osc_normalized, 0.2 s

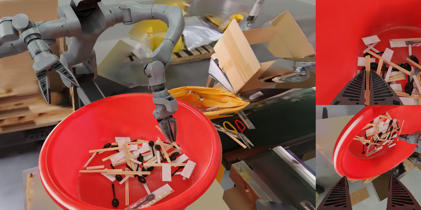R 332 -331 373, 78 -1 -62, 33 86 39, 119. L 609 14 104, 45 -8 -89, -17 -99 0, 10. Camera 1246 -651 927, -61 55 -56, 67 74 0

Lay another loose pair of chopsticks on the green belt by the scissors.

[0.045, 0.011, -0.010, 0.090, 0.003, -0.061, -0.98, 0.013, 0.008, 0.067, 0.000, 0.000, 0.000, 0.91]
